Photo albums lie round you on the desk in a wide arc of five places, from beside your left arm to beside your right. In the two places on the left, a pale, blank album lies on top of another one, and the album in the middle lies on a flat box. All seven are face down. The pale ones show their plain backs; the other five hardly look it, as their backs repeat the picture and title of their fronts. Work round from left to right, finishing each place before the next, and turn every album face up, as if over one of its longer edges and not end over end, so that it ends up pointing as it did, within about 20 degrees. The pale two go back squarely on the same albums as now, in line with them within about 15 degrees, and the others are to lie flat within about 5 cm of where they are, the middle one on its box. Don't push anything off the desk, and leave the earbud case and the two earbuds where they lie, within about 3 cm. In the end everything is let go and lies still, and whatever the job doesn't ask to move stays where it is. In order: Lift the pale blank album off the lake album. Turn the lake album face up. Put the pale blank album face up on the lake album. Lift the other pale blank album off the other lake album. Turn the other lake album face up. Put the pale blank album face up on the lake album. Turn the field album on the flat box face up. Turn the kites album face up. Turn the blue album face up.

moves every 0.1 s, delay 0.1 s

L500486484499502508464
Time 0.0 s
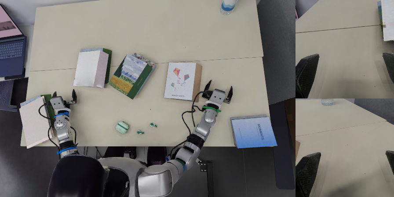C576 R551709308538521590593495463082e508686227 L362709302479525595597519516082e392689214

L500472469498503516464
L499462460499504522477
L498458461500504523495
L494466461500503522500
L492473462500502520500
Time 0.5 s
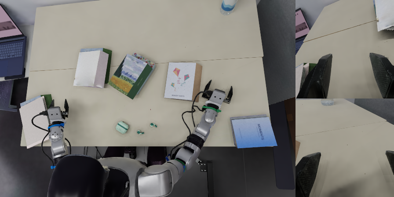C576 R551709308538521590593495463082e508686227 L362699288479524595591541510047e390686200

L492479468500501517500
L490484467500501517500
L488488463499500517500
L486491460498499517500
L486492460498499518500
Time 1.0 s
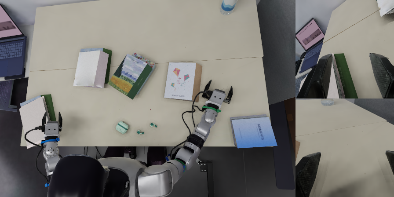C576 R551709308538521590593495463082e508686227 L359694272476522595579561506047e391679185

L486493459499500519500
L486495460498500518500
L485497459498499517500
L485497457497499517500
L485498457497499517500
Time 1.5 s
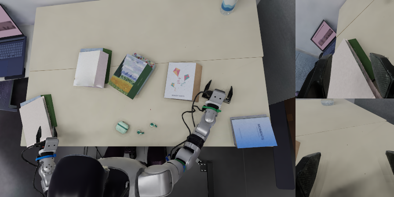C576 R551709308538521590593495463082e508686227 L356692257472519594564577504047e395673176

L483500457496499518500
L481503456496499519500
L482505459496498517500
L480512463494498517500
L478517468493497517500
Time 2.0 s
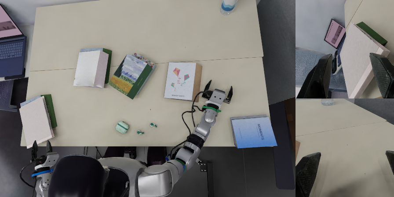C576 R551709308538521590593495463082e508686227 L351693240469514594541591500047e398670172

L479518474493497515500
L481517479494497512500
L483515483494498510500
L485514486495498508500
L487512487495497507500
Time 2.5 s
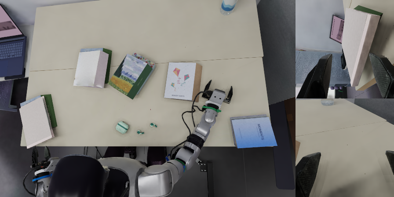C576 R551709308538521590593495463082e508686227 L345700234466514593524597494047e395672176

L488510488496497506500
L488508488496497505500
L488507488497497505500
L490507488497497504500
L491508489497497504500
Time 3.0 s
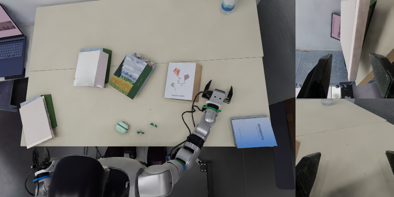C576 R551709308538521590593495463082e508686227 L342704233464514592517598492047e392673178

L492506490497497503500
L493504491497497502500
L494502491497498501500
L495500492498498501500
L495500492498498501500
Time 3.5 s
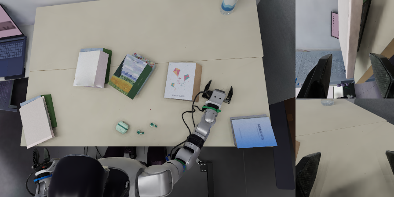C576 R551709308538521590593495463082e508686227 L341706232463514592515598490047e391673179

L496500492
L496500493
L497500495
L498500497
L498500498
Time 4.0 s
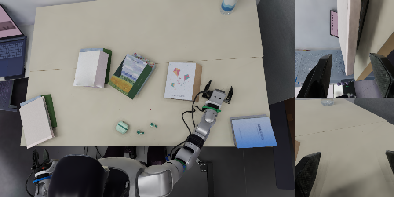C576 R551709308538521590593495463082e508686227 L341706231462515591515598489047e391673179

hold
hold
hold
hold
L498505512
L495509525
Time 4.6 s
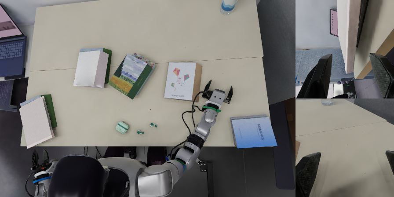C576 R551709308538521590593495463082e508686227 L340706231462515591514598489047e390673179

L493509530
L492506528
L491502525
L491499526
L495500517501500499460
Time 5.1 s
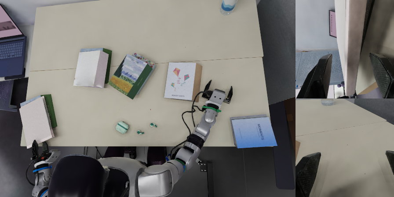C576 R551709308538521590593495463082e508686227 L336708242462516591514598489047e388676185

L498500509501500499460
L500500504501500499467
L501501504499501499482
L502502504499501499482
L502502504499501499482
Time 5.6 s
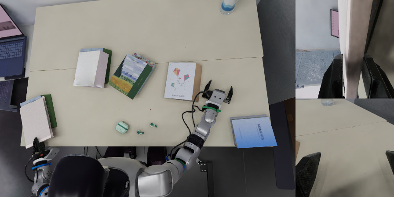C576 R551709308538521590593495463082e508686227 L335708244461515591514599490019e386677186

L506479502506503499490
L511457499513506498490
L510461500513506498490
L505476501509503499485
L499484502507500501484
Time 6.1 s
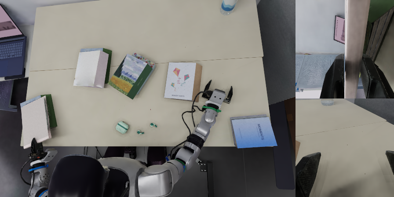C576 R551709308538521590593495463082e508686227 L338701244466511594517598495016e387675183

L498487501505499502484
L498490501504500501490
L497490500504499501490
L497492500503499501490
L499495500
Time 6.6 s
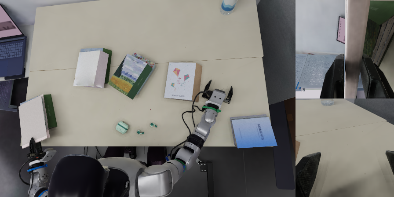C576 R551709308538521590593495463082e508686227 L338698244466507594516599498016e387675183

L500498500
hold
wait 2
L510496500502502494490
L520493501505504489490
L528489503507506485490
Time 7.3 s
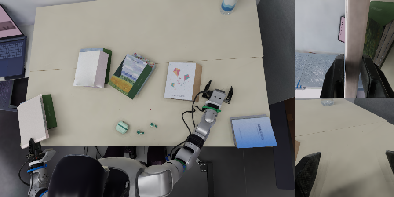C576 R551709308538521590593495463082e508686227 L339697244466506594519598501016e388675182

L530487506508507484490
L532488506507507483490
L532489506507507483490
L532489505507507483490
L531489505507507483490
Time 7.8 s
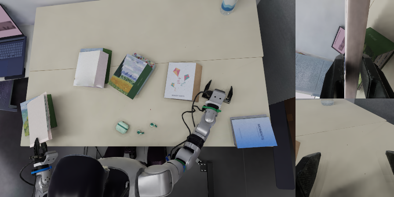C576 R551709308538521590593495463082e508686227 L350691245474502597541591509016e394673177

L522493504510505466490
L512497504512503450490
L504500502513501437490
L503502500513500434490
L503502500513500433490
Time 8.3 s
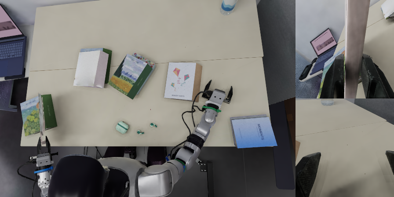C576 R551709308538521590593495463082e508686227 L355688246479500598585550518016e393668174

L503502501513500433490
L504502501513501434490
L505501501513501434490
L506501501514502435490
L505499501514502435490
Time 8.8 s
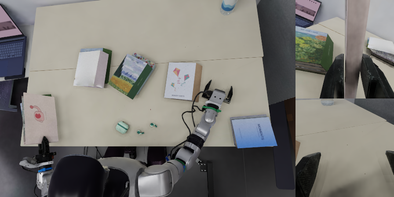C576 R551709308538521590593495463082e508686227 L354690245476502597586454522016e390661172

L514504495510504451490
L526511488505508467490
L523510489503508484490
L524515486501509487490e513508495
L527518483501509485490e515511495
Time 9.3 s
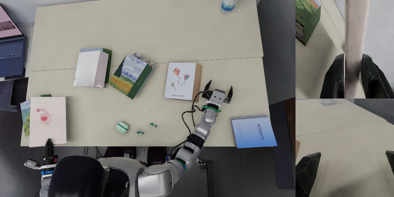C576 R551709308538521590593495463082e508686227 L360694243483504599546412512016e391659171

L523515486500509489490
L526515488500511488490
L529517485500511486490
L526515487500509488490e510510499
L525516487500509488490e512513500
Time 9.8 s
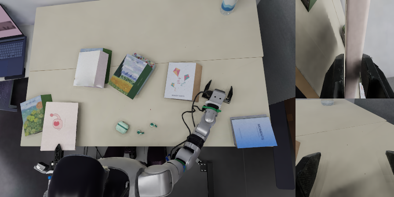C576 R551709308538521590593495463082e508686227 L370701237495507600528404508016e394662170

L522515488501508489490
L521516487499509489490
L517512490500506491490
L515512493500504491490
L512512495500503492490e507512503
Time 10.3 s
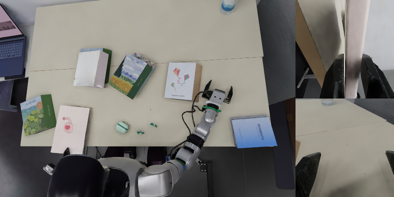C576 R551709308538521590593495463082e508686227 L377707233504507600514401506016e396666171

L510513495500502493490e508513504
L508511494500502494490
L506509495500502495490
L507508496500501495490
L509508496500501495490
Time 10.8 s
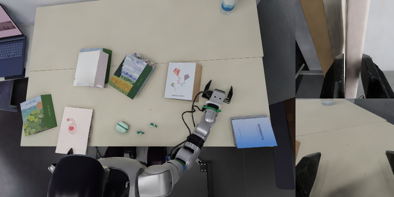C576 R551709308538521590593495463082e508686227 L378712232505507600506400507016e397670173

L509508496500502495490
L509506497500502496534
L508505497500502497534e504505501
L507503497500502498528
L505502497500502499508
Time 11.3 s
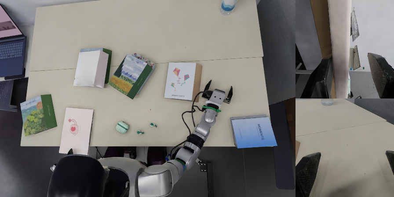C576 R551709308538521590593495463082e508686227 L380713232505506600501400505045e398671173

L504503497
L505503498
L504503498
L504502499
L502501500
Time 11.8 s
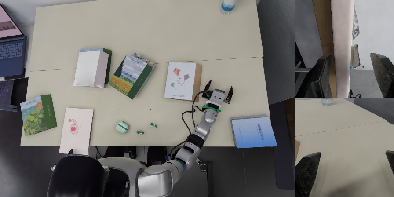C576 R551709308538521590593495463082e508686227 L380714232506506600501400506049e398672174

hold
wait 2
L499500485
L498500470
L497502472
L484499479497496502500
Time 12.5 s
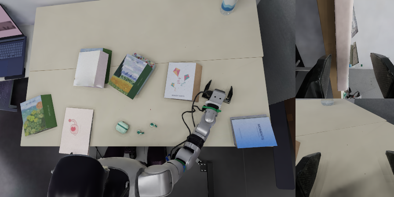C576 R551709308538521590593495463082e508686227 L381714227507505600500400505049e398671173

L471495484496493504500
L459490489495490505500
L454488495496488506500
L455488499496488505500
L455490503496487505500
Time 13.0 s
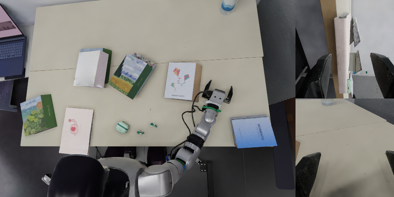C576 R551709308538521590593495463082e508686227 L369712222497511599504401511049e395669173

L454490506495487505500
L457490507496487504500e498505505
L457490512497486503500e500510506
L458492515496485502500
L459492515495486502500
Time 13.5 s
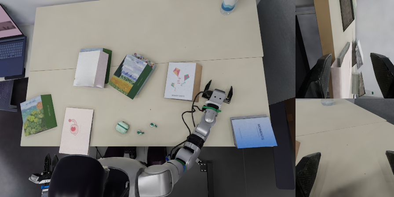C576 R551709308538521590593495463082e508686227 L352710225479518596505402519049e392670176

L460490518497486501500
L459490521497485501500e498516514
L460489522497485501500e499519517
L459489520497485502500
L460489517496487502500
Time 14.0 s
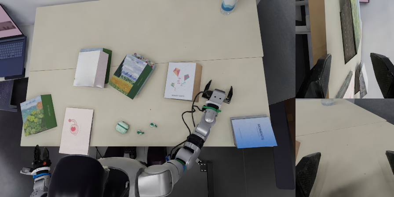C576 R551709308538521590593495463082e508686227 L337710234461525589499404527049e391676181

L462490517497487502500
L468490513499489501500
L473494509500491501500
L477495507500493502500
L480497507500494502500e495508520
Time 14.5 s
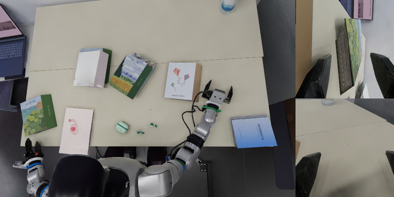C576 R551709308538521590593495463082e508686227 L325709240450529581495405531049e388680189

L484498506500495502500e497509520
L486497503500495501500
L488499500499496501500
L489496504500497501500
L489495505501497502500
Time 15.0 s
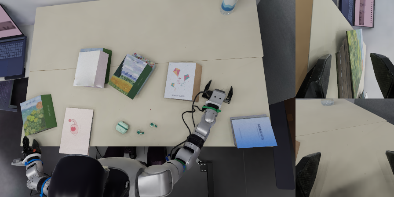C576 R551709308538521590593495463082e508686227 L320711242445531578492405532049e386682195

L489495506501497502500e496502514
L491495505e497503513
L494495502
L496495500
L497495501
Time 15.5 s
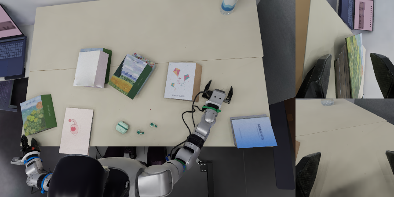C576 R551709308538521590593495463082e508686227 L317711244442530576492405531049e385683199

L498495502
L498495502
L498495502
L499495502
L499496502
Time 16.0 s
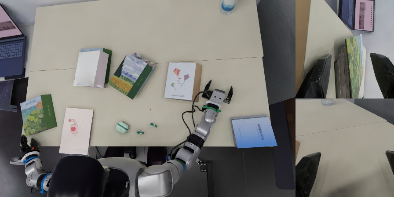C576 R551709308538521590593495463082e508686227 L317711244442530576492405532049e385683199

L499497502
hold
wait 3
L498500503500502500500
L496500507
L493502512
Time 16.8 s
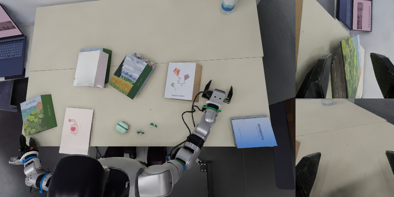C576 R551709308538521590593495463082e508686227 L316709245442528577493405530049e384682200

L493505515
L489504516
L489505516
L493506509498501499460
L498505504498501499460
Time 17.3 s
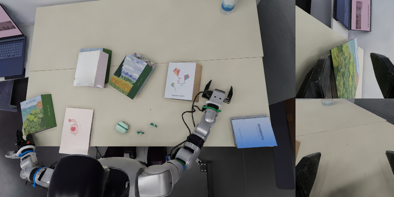C576 R551709308538521590593495463082e508686227 L311709251443528577493405530043e378678205

L501504501499501500464
L502500502500501501483
L502501502499501500493
L502502501498501500494
L501502501499501500494
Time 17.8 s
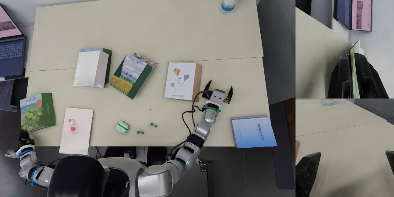C576 R551709308538521590593495463082e508686227 L311709252443529577494405531006e377677206

L502486502500503507494
L502471503501505515494
L501457504502506521494
L500451504504506523495
L498464502504503516496
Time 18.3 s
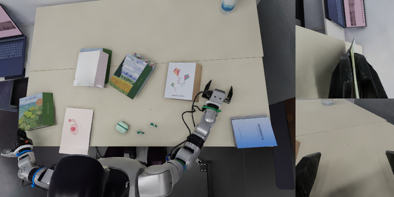C576 R551709308538521590593495463082e508686227 L312702253445521581510406532005e379678204

L497477500504501509496
L497488499503499504496
L497491498503499503496
L497492498503499502497
L496492498503499502497
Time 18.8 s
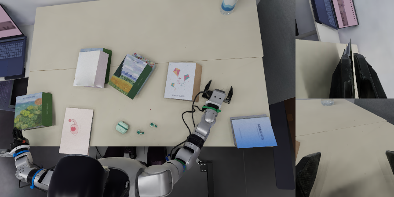C576 R551709308538521590593495463082e508686227 L312696254446515583520407530004e379679202

L496494498
L498495499
L499497499
hold
hold
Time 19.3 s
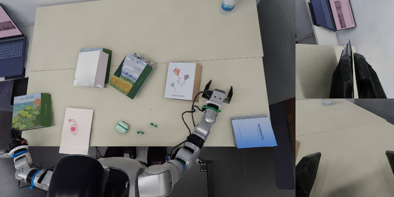C576 R551709308538521590593495463082e508686227 L311694253445512582521406528003e379678202

hold
L506491503500503506497
L512482506500506512497
L517475508501509517497
L519475510500510519497
L519478509499509518500
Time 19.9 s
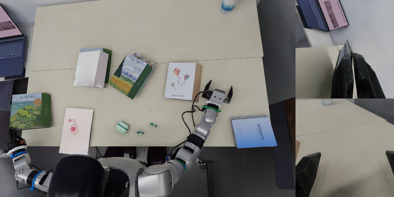C576 R551709308538521590593495463082e508686227 L314687255449504586536410525002e381679200

L520475510500509519500
L519473509501509519500
L519474509501510519498
L518475508500510519498
L518475508500509519498
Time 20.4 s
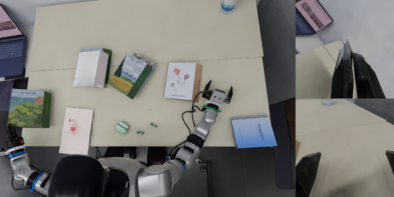C576 R551709308538521590593495463082e508686227 L322676258461492592561423519002e382679197

L512482506494503533498
L506491504488497547498
L500498501484492557499
L500500500483491559499
L501499500483492560499
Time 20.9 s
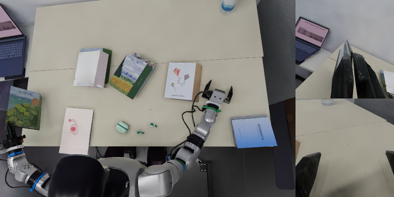C576 R551709308538521590593495463082e508686227 L326670260469486594592471526002e383679196

L500500500482491561499
L501501501482491561499
L502501502482491561499
L509508502486498547499
L517517503489505533499
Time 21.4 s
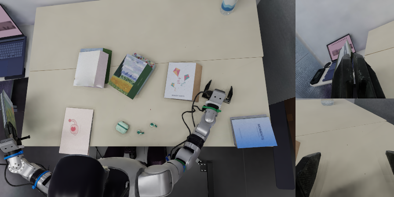C576 R551709308538521590593495463082e508686227 L327671260470487594576557532002e382680197

L522524503490508522499
L523525503491509520498
L523525503491509519498
L522525503492509519499
L522526503491509519498
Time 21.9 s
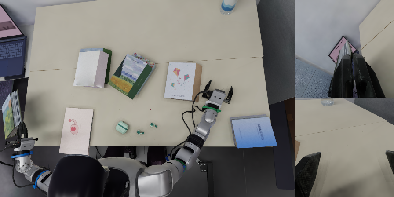C576 R551709308538521590593495463082e508686227 L336681261484495599554583513002e381679200

L522526502492509519498
L520527501491508518499
L520528501491508517499
L516527501490506516499
L513524501491505514498
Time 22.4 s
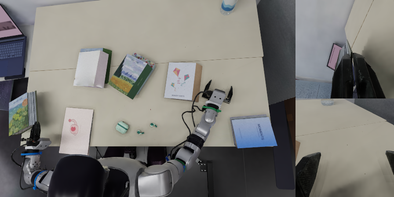C576 R551709308538521590593495463082e508686227 L345693262497508600531595493002e379678201

L509520501493503511499
L502511501496501507499e501498492
L502509501497500505499e500498492
L503508502498500504498
L503504504500500504499
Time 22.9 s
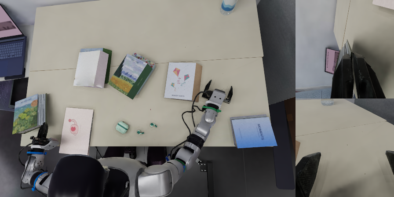C576 R551709308538521590593495463082e508686227 L348701262500521598517596479002e381679199

L502505503500500504498
L502508501498500504499
L502508500498500504499
L501507500498500505499
L500504501500500503540
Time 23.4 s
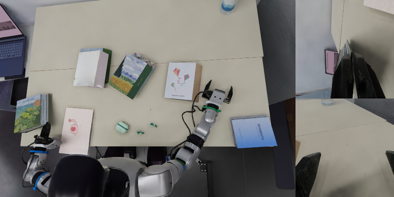C576 R551709308538521590593495463082e508686227 L350704262500524597510596476002e382679198

L500502501501500501540
L500503500500499500540
L499503500500499500540
L499503500500499499535
L499502500500499499520
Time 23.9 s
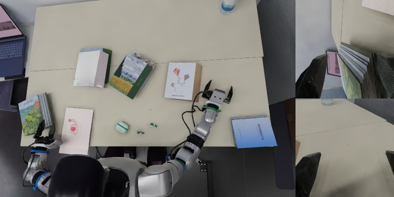C576 R551709308538521590593495463082e508686227 L350704262500524597507597476066e382680198

L499502500500499499506
hold
hold
hold
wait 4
L504502490493499497500
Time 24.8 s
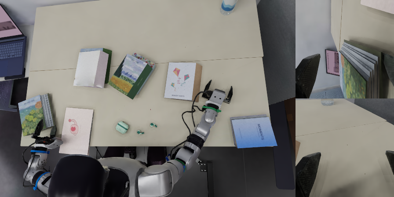C576 R551709308538521590593495463082e508686227 L349705262499524597508597476079e382680197

L508503480487498493500
L511493472491496494467
L512487469496496497467
L511482467505495503479
L511478467512496508500
